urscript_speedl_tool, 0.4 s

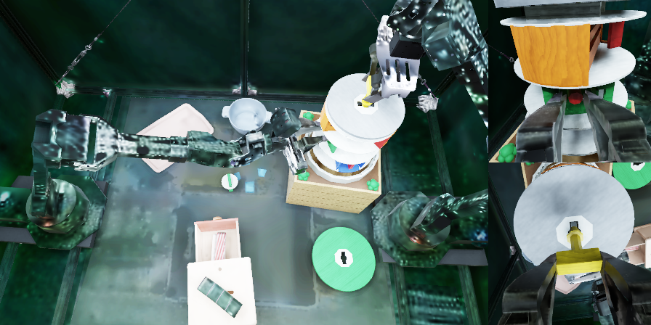R 241 505 377, 1 100 -1, -11 -1 -99, 42. L 183 652 364, 97 0 25, 25 1 -97, 19. Camera 927, 0 91 41, 100 -1 0

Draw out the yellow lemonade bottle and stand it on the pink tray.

speedl(in_tool([0.000, 0.000, 0.000, 0.00, 0.00, 0.00]), a=5) # right
rq_move(255) # right
speedl(in_tool([0.000, 0.001, 0.005, 0.00, 0.00, 0.00]), a=5) # left
rq_move(175) # left
